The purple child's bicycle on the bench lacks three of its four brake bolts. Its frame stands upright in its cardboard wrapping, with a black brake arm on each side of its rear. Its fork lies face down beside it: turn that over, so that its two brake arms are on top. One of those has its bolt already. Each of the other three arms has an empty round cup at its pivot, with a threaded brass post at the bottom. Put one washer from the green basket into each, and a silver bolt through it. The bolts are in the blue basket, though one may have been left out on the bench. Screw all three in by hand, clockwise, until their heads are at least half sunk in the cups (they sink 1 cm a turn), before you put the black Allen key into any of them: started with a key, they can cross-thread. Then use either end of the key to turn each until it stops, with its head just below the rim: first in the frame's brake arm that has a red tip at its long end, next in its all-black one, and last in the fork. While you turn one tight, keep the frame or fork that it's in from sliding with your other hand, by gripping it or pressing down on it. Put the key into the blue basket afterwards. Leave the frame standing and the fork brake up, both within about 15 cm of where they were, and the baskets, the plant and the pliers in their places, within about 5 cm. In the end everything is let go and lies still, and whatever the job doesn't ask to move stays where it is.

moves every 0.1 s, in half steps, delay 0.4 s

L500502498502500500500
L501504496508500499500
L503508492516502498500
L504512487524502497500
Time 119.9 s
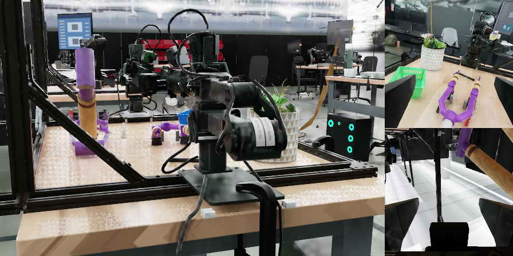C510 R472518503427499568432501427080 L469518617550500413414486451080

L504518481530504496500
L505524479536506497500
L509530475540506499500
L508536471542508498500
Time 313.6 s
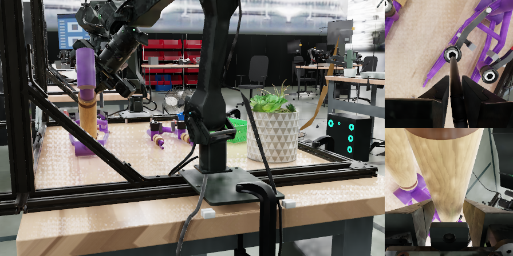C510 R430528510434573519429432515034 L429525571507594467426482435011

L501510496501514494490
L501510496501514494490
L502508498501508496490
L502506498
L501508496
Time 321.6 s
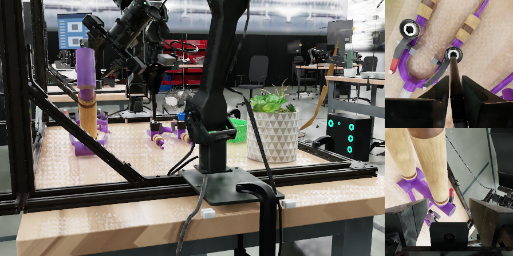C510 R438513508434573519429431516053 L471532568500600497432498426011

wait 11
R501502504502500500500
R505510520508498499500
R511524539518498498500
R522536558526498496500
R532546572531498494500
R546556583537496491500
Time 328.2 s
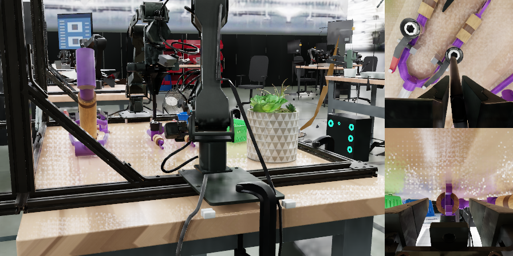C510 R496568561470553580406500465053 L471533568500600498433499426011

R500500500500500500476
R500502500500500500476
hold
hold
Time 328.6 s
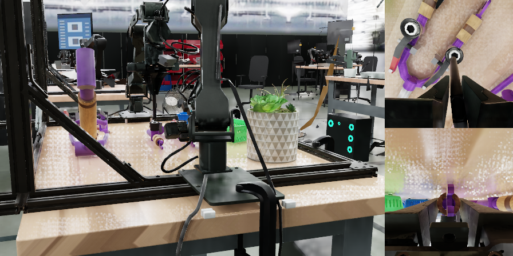C510 R496568562470552580406500465026 L471533568500600498433499426011

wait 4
L500504498500506500490
L501508496502510502490
L499508494502512502490
L501508494504512501490
L502506498502508500490
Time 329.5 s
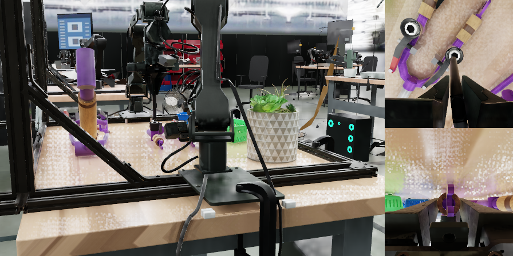C510 R496568562470552580406500465026 L471533568500600498432498426011

L500506500
L500508500
L500508498
L502508500
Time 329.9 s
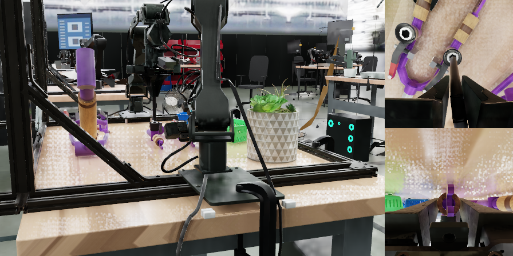C510 R496568562470552580406500465026 L471534567498600500427499431011

L502508500
L500508500
L500506500
hold
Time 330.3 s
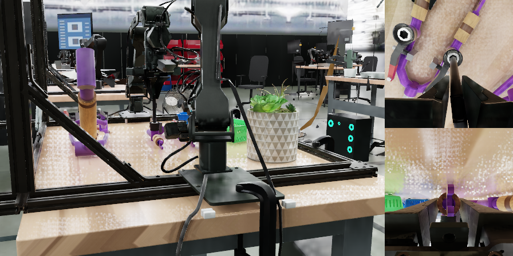C510 R496568562470552580406500465026 L471536567498600500427499432011

hold
hold
hold
L500500500502542500490
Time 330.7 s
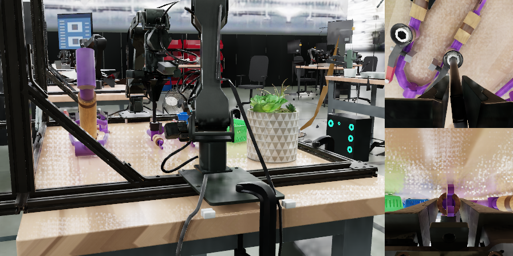C510 R496568562470552580406500465026 L471538567498600500427499432011

L500502500502584498490
L500502500501606496490
L500504500501606496490
L500502500502604498490
L500502500502604498490
L500502500499604496490
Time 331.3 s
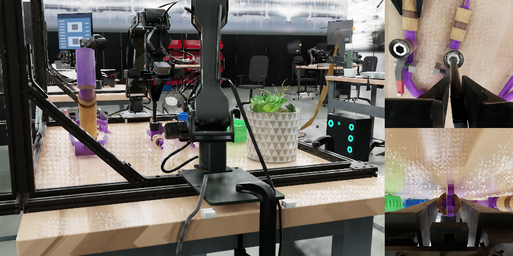C510 R496568562470552580406500465026 L471538566498600501407499463011

L500502500501606496490
L500502502501606496490
L502500500502606498490
L500500500500500500490
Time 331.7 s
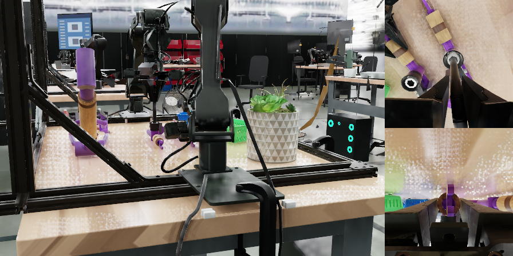C510 R496568562470552580406500465026 L470538566499600502406498534011

L500500500500500500490
L498500502500508500490
L498502502502524500490
hold
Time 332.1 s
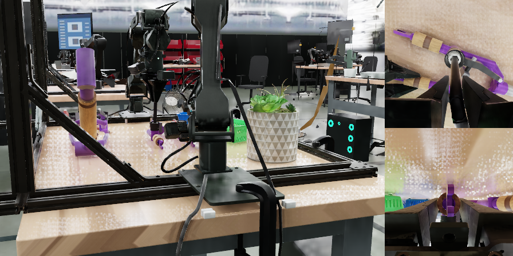C510 R496568562470552580406500465026 L469538566500600502445499584012

hold
hold
hold
R500500500500500500515
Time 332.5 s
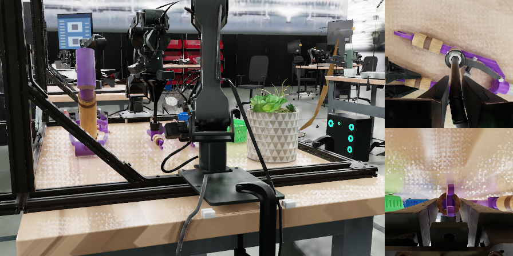C510 R496568562470552580406500465026 L469538566500600501445499584012

R500500500500500500515
R500500500500500500514
hold
hold
hold
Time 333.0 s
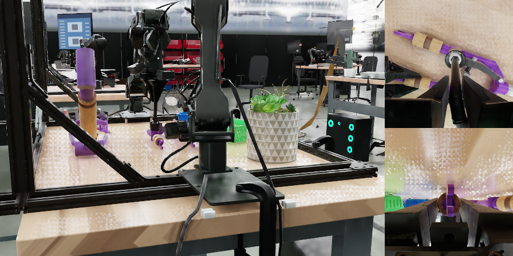C510 R496568562470552580406500465031 L469538566500600501445499583012

hold
L500500500500486500490
L502500500498472500490
R503494490 L500494500498478502490
R507488479 L500492500500492502490
R511486474 L500488498
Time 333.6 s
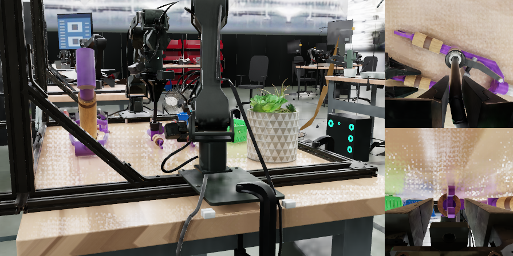C510 R496568562470552580406500465040 L469538566500600502444499583012

R511486474 L500488500
R511486474 L500488500
R509486477 L500488498
R509488477 L500488498
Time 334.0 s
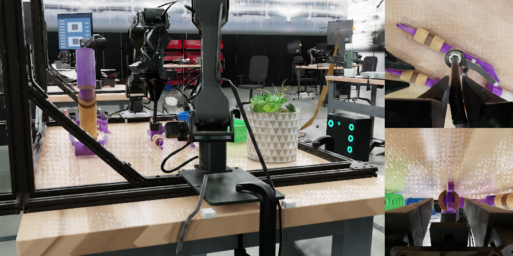C510 R497566559471552580406500465040 L469537566499600502435498576012

R506490483 L502492500
R503450492 L502462500485498494490
R500404498 L502430498468498490490
R500428500 L502446498475500493490
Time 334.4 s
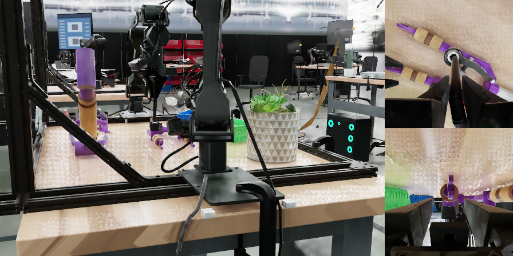C510 R498564554470552580406500465040 L469535566499600502436498576012

R500476500 L502480500492500497490
hold
hold
hold
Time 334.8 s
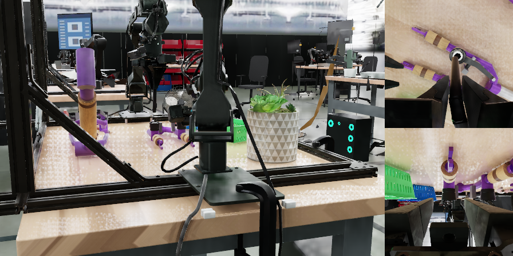C510 R499553553471553580406500465040 L469526566503599490436510576012

hold
hold
hold
hold
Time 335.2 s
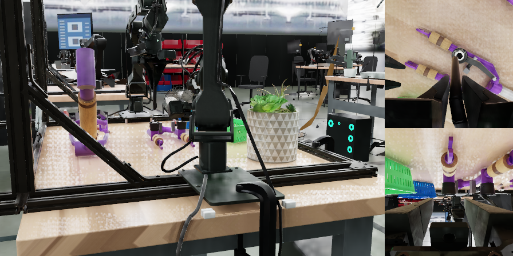C510 R499551553470552580406500465040 L469525566503599489436510576012

L506500503498498502490
L522506513501494506490
L545512530501488510490
L563518548500482516490
L577524564499476522490
L583526577497472525490
L585526591494468527490
L581526604490464530490
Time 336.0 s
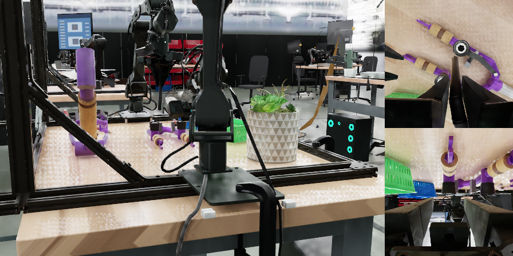C510 R499551553470552580406500465040 L475527570499599489431507572012

L574524613486460530490
L564524616482458529490
L552520616477458525490
L540518614475458524490
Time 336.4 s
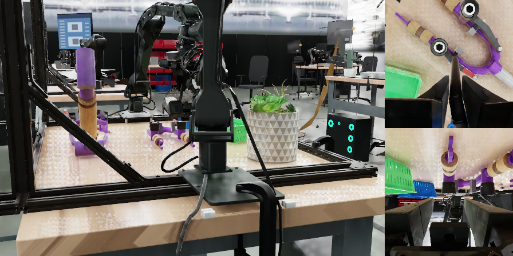C510 R499551553470552580406500465040 L492531586485597484417496556012

L527516607474458520490
L520514598474460516490
L510510587475464511490
L504508572477468509490
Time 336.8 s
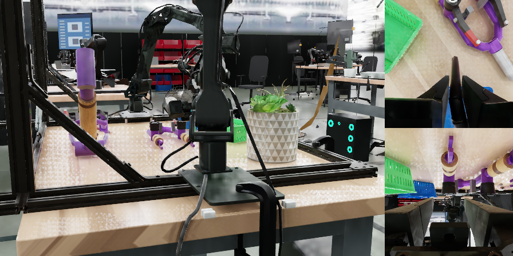C510 R499551553470552580406500465040 L505535610474590465406485530012

L500506557481474507490
L499504540484480504490
L499502524490488501490
L497502508496496501490
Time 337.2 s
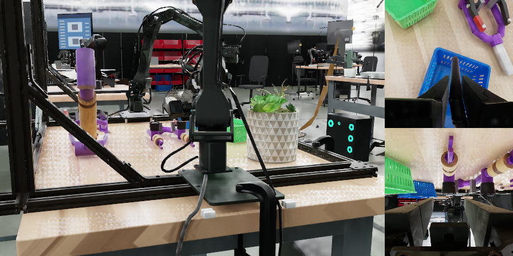C510 R499551553470552580406500465040 L509537631480578441403478505012

hold
hold
hold
hold
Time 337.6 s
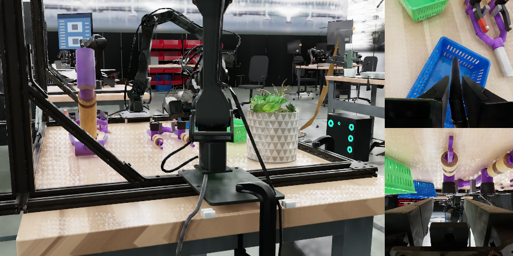C510 R499551553470552580406500465040 L509538636485573434403477497012

hold
L503518495500498502490
L509562489
L510596483501496506490
L504584485501496506490
L501540492
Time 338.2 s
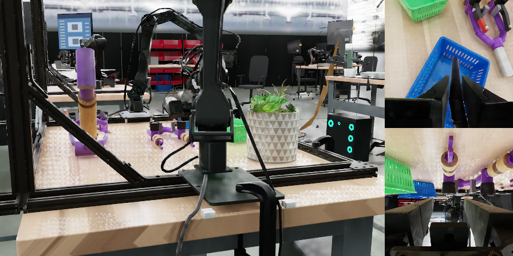C510 R499551553470552580406500465040 L509538636485573434403477497012

L500508498
hold
hold
hold
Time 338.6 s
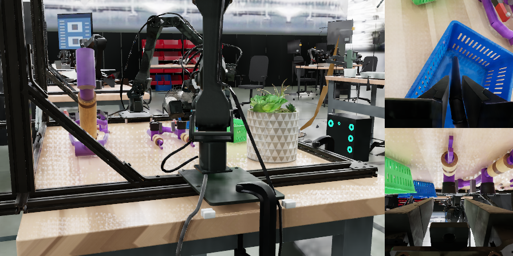C510 R499551553470552580406500465040 L510552634485573434403475495012

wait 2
L499506494500500500508
L499512490
L496514486
L497510490
L496508501506502501500
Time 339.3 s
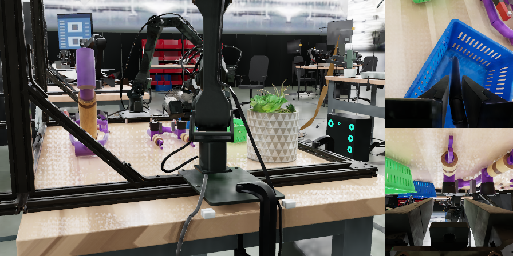C510 R499551553470552580406500465040 L510553633484573434403474495012

L495510507510504503500
L495510511512504502500
L495508509510504501500
L497506506510504501500
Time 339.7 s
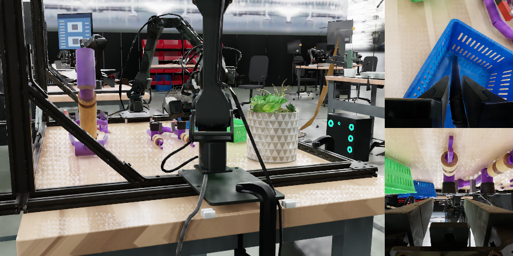C510 R499551553470552580406500465040 L509555632484574434403474495012

L497508506510502503500
L497510508510502503500
L495510509510502503500
L497508506510504501500
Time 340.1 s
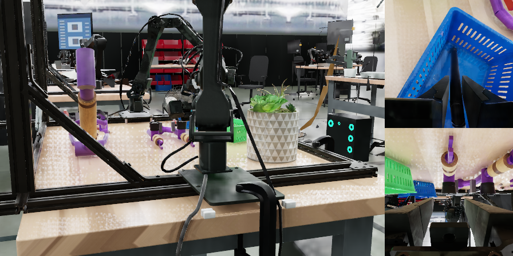C510 R499551553470552580406500465040 L509557633482578440404474495012

L497506505510504501500
L495508507510502503500
L495508507510502503500
L495510507510502503500
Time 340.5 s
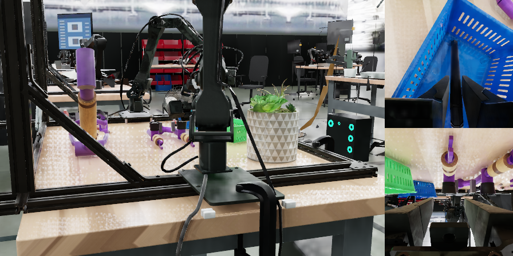C510 R499551553470552580406500465040 L508558634480582446404473496011

L499508504508502501500
L498504502506502501514
L500502500502502500512
L500500500500500500507
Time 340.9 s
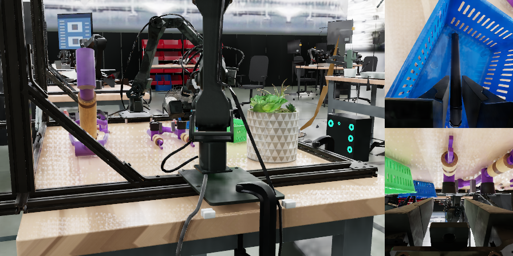C510 R499551553470552580406500465040 L507560635478585452404473496011

hold
hold
hold
hold
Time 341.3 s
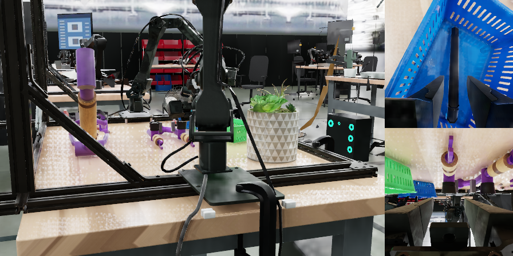C510 R499551553470552580406500465040 L507560636477586455404472496022

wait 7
L519458504
L537414507
L524394531500500500526
L501398552502500500526
L493442539502500500517
L498480512
hold
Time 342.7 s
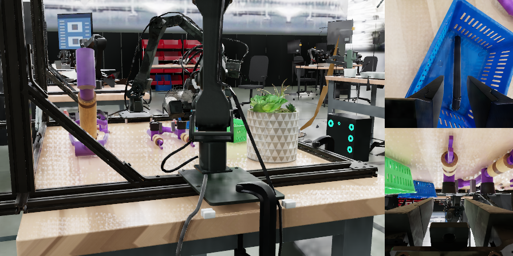C510 R499551553470552580406500465040 L512547638476586454404471496031

hold
hold
hold
hold
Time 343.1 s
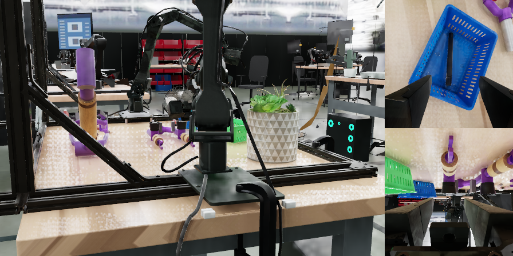C510 R499551553470552580406500465040 L511540643477586455404472496048

hold
hold
hold
hold
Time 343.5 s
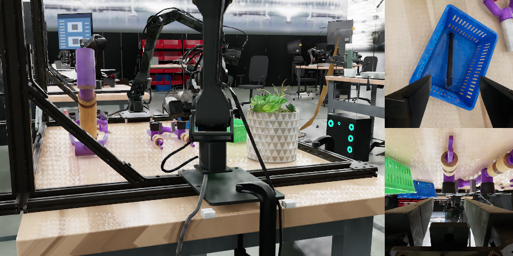C510 R499551553470552580406500465040 L511540643477586455404472496048

hold
hold
hold
hold
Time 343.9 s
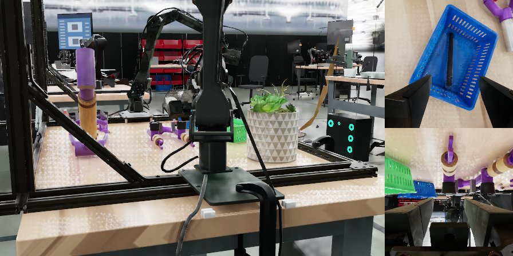C510 R499551553470552580406500465040 L511540643477586455404472496048

hold
hold
hold
hold
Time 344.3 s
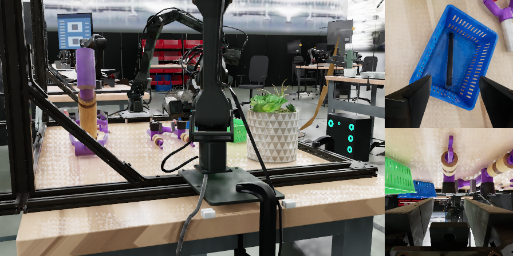C510 R499551553470552580406500465040 L511540643477586455404472496048

done
